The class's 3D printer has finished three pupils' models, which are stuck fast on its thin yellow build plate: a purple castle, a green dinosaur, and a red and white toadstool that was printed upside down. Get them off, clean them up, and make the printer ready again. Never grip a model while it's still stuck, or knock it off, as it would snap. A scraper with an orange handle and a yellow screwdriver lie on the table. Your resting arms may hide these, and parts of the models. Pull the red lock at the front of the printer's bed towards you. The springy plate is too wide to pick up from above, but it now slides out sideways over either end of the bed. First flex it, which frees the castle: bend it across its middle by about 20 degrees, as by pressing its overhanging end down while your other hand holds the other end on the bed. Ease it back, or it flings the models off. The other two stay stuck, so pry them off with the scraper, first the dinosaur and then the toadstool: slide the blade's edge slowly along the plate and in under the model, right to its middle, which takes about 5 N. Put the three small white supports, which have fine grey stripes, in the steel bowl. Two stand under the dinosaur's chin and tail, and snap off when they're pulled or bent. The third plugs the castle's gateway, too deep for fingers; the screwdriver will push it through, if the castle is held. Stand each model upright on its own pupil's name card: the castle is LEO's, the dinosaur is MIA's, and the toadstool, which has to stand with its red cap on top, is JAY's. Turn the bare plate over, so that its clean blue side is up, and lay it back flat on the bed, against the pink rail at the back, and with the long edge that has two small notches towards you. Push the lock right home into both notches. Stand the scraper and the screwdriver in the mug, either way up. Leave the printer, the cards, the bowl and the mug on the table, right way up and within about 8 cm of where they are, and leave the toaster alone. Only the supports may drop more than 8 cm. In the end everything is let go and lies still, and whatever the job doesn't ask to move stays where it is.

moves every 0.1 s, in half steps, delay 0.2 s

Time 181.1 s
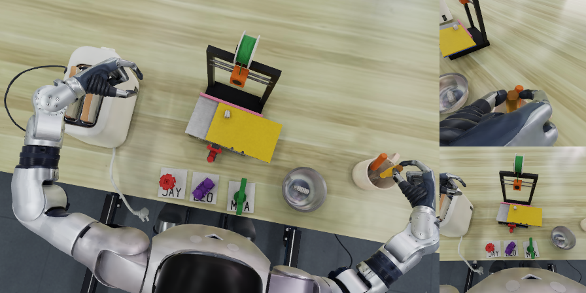C580 R609664266451550572583501556026e570652202 L458643307585548477526500596030e423629246

R496502503
R496502503
R494500503
R496500501
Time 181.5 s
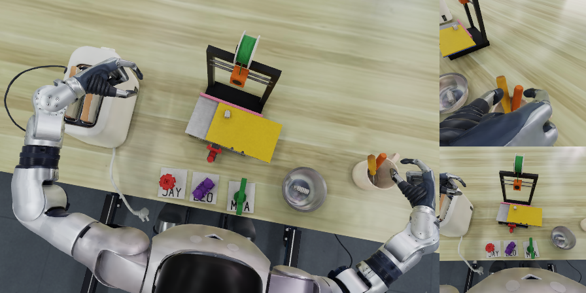C580 R609664266450549571582502557027e570652202 L458643307585548477526500596030e423629246

R496500501
R496500503
R496500501
R496500501
R496500503
R496500503
R496500501
R496500501
R496500501
R496500501
R496500501
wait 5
R508474488
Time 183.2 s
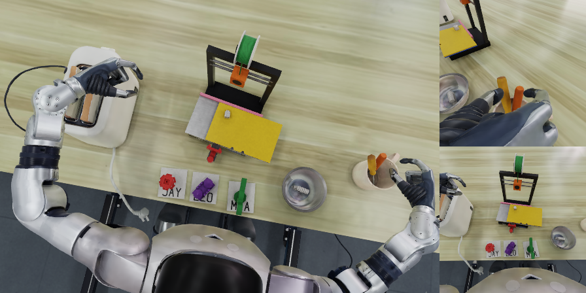C580 R609664266449549571582502557027e571651202 L458643307585548477526500596030e423629246

R516444475
R506440479501496494500
R486456492504488487500
R461482509504478479500
R445494520505470471500
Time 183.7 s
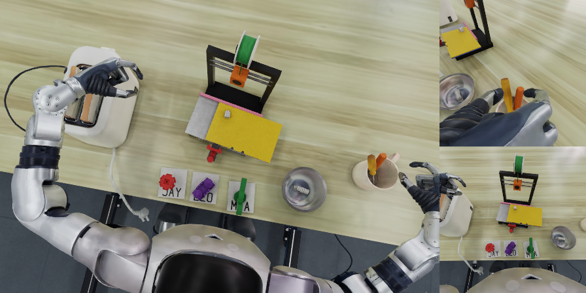C580 R609657263448551569580500560027e571649200 L458643307585548477526500596030e423629246

R436504526504468467500
R432510529502466467500
R430510529502466467500
R430512529502466467500
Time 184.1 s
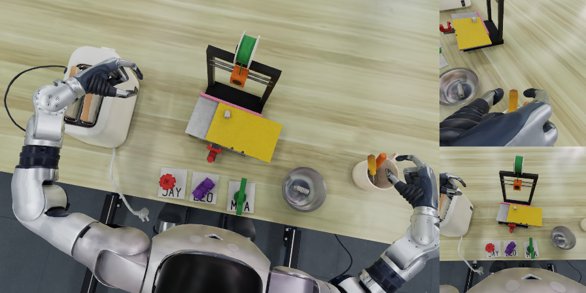C580 R598656267446559560566485574027e570650198 L458643307585548477526500596030e423629246

R432514529502468467500
R432514529502468467500
R430512529502466467500
R430510531502466467500
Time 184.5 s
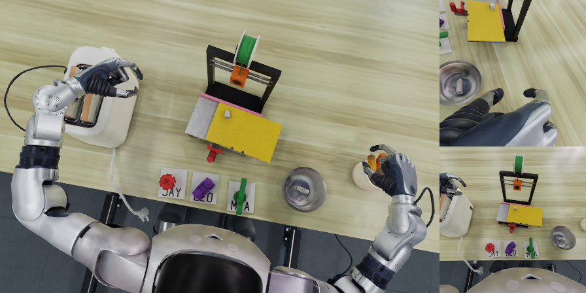C580 R586659272447569549545474586027e569652199 L458643307585548477526500596030e423629246

R430512531502466467500
R432512530502466467500
R432512529502466467500
R432512529502466467500
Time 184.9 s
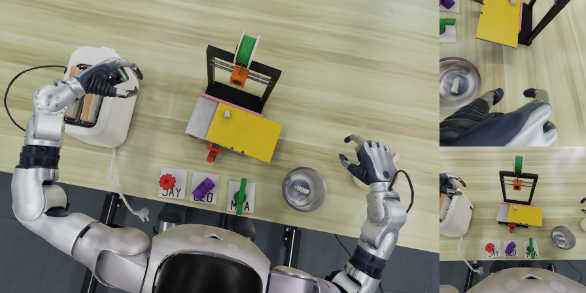C580 R573660278452579539520467592027e570652202 L458643307585548477526500596030e423629246

R430512529502468467500
R432512530502468467500
R432512530503468469500
R432514530503466469500
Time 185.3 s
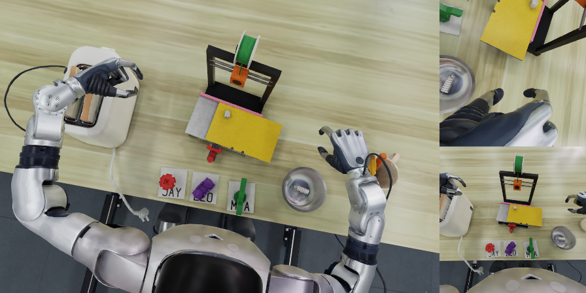C580 R561662283461587530493465593027e570652207 L458643307585548477526500596030e423629246

R430514529503466469500
R430516529503466469500
R430516529502466467500
R430516529502466467500
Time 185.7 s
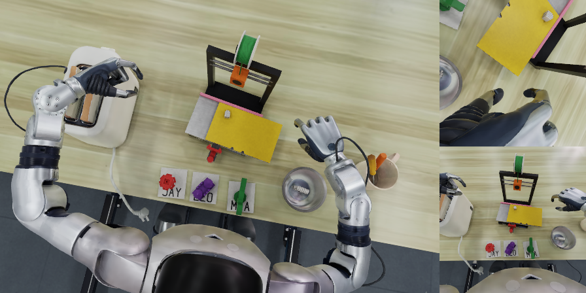C580 R549664288472593525467467588027e570652216 L458643307585548477526500596030e423629246

R434518528500468467500
R434518528500468467500
R432518530500468467500
R432516530500468467500
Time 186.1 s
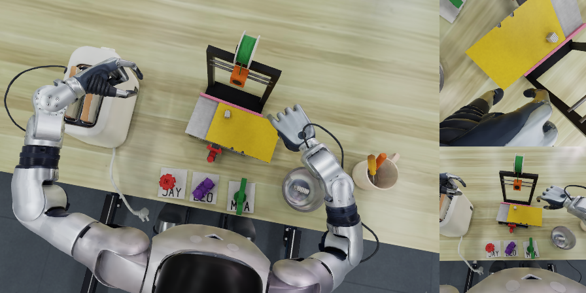C580 R536666292486597521443475578027e568651226 L458643307585548477526500596030e423629246

R434516530500468467500
R434516530502468467500
R438516529501470469500
R448512526501474473500
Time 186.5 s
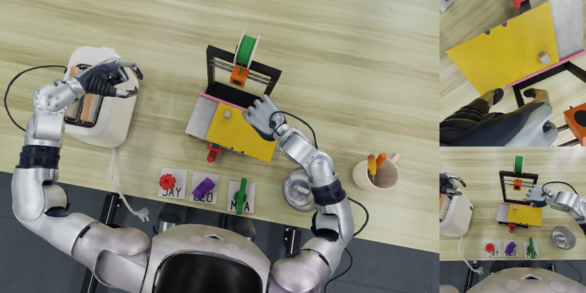C580 R524669297500598521424487564027e563649237 L458643307585548477526500596030e423629246

R457508522502480479500
R474504515502488487500
R477500516502490489500
R477496516504490489500
